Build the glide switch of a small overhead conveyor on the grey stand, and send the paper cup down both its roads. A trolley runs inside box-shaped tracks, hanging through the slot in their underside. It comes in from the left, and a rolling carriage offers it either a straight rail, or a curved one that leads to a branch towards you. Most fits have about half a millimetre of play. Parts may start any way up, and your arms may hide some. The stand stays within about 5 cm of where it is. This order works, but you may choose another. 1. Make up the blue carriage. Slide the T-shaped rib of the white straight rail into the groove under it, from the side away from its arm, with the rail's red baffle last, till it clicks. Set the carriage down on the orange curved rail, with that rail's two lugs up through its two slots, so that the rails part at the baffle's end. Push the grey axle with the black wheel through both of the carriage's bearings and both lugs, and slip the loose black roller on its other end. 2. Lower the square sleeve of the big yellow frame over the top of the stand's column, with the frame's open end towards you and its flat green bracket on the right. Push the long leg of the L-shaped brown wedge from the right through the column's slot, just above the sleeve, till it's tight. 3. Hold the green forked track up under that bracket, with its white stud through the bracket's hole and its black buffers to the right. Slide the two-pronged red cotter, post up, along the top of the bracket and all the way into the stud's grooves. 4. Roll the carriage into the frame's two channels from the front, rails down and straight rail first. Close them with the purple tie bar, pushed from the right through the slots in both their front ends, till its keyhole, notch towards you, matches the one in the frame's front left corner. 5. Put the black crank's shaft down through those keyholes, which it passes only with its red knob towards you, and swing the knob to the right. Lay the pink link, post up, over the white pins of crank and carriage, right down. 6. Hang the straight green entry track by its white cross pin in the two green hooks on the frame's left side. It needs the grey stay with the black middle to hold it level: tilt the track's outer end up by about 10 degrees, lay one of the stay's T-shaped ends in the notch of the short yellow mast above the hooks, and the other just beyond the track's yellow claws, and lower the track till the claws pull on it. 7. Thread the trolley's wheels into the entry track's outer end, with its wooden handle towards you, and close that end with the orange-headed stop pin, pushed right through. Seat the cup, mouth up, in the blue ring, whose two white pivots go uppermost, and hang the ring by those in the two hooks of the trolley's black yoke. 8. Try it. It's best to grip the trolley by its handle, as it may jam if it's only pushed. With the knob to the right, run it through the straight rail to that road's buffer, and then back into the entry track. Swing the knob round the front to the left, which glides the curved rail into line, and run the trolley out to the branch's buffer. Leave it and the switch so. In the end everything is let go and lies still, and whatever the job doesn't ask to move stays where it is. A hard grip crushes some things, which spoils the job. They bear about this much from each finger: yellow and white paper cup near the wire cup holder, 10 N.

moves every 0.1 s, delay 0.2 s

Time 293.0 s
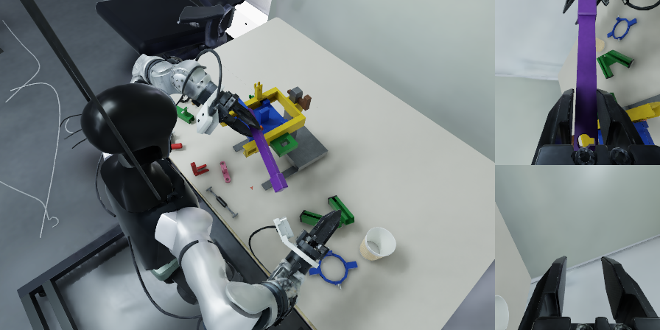C559 R546645308562466571490407464032e496622262 L506632348579545459448585494021e441630394

R499496500
R499500498
R499501498
R499501498
R500502498
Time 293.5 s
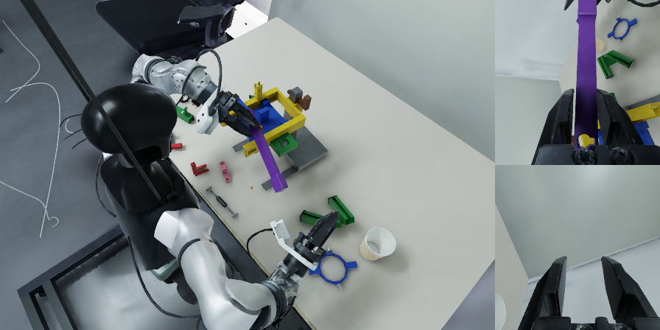C559 R545644309561465571490408463032e496620263 L506631348579545459448585494021e441630394

R500502498
hold
hold
hold
hold
